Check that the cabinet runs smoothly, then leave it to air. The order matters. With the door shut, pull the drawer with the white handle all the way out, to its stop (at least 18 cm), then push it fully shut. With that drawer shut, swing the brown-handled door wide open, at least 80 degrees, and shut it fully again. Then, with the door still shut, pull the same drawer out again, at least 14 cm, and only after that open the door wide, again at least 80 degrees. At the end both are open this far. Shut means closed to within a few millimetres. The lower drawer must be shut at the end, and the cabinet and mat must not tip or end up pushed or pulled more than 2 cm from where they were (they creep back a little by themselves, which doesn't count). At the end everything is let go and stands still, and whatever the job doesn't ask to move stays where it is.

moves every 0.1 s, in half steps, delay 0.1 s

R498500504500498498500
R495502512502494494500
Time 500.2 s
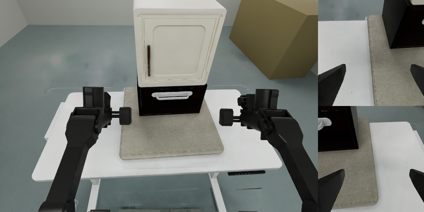C545 R582625370501565576600498500087 L457626369501564576600498501086

R488502523507488490500
R481504537511482485500
R475508546513476479500
R468510554516472475500
R462512558518468471500
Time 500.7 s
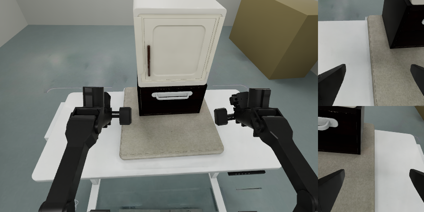C545 R578627378498559581598486513087 L457626369501564576600498501086

R454512561520466467500
R450514563525466464500
R444518560527464460500
R438520556529464458500
R434520550531464458500
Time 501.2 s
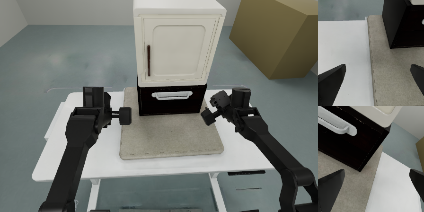C545 R565632394487545588581453536087 L457626369501564576600498501086

R433520542533466458500
R431520535535468456500
R432520527537470456500
R433520519537472458500
R435520512537476460500
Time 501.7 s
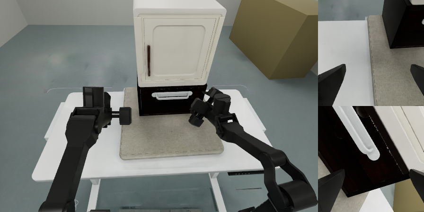C545 R548637403473526593545418536087 L457626369501564576600498501086

R439518506535478462500
R446516500535480464500
R450514497532484468500
R456514493528488474500
R464510492526490478500
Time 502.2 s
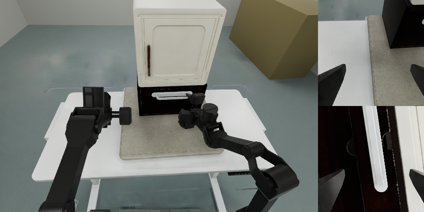C545 R534642404460509591512402515087 L457626369501564576600498501086

R475508490521492483500
R482506493515494487500
R486504495509496493500
R494500500
hold
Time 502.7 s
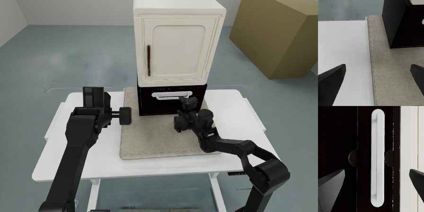C545 R528643402455502590500400502087 L457626369501564576600498501086

hold
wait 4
R499498512500500500460
R497496522500500500460
R496496528500500500460
R496498524500500500477
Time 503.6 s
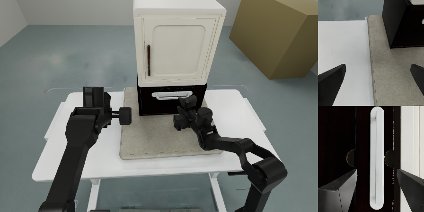C545 R528643405456502590500400502044 L457626369501564576600498501086

R498500524
R498498528
R496498530
R497498518
R497500514
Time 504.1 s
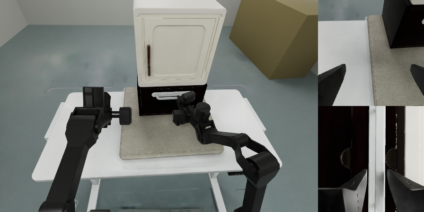C545 R527643412456502590500400502027 L457626369501564576600498501086

R499500516
R499500516
R499500512
R500500506500500500473
R500502502500500500473
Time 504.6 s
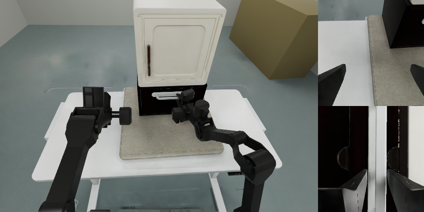C545 R527643415456502590500400502022 L457626369501564576600498501086

R500500500500500500483
R498504500500500498490
R500502500500500500490
R500504500498500500490
R501504492
R503502484
R504506476
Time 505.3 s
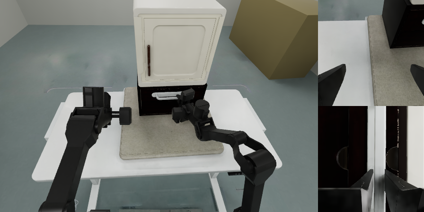C545 R527642414455502590500400502011 L457626369501564576600498501086

R504504472
R504504470
R502506468
R504506470
R502504470
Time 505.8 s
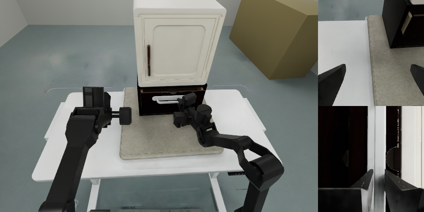C545 R528642407455502589500400502011 L457626369501564576600498501086

R504506470
R504506472
R504504474
R502504472
R502506470
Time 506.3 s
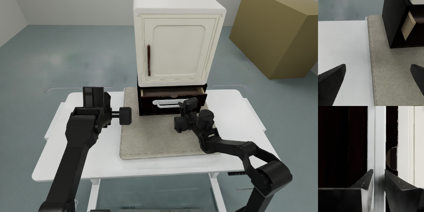C545 R529642400455502589500400502011 L457626369501564576600498501086

R502504468
R502504468
R502506470
R504504470
R504504474
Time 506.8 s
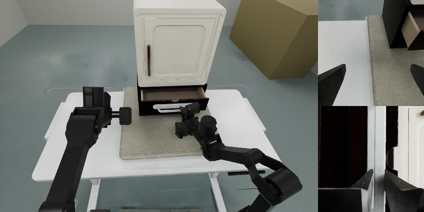C545 R529642393456501590500400501010 L457626369501564576600498501086

R502504472
R502504470
R502506468
R504506470
R504504470
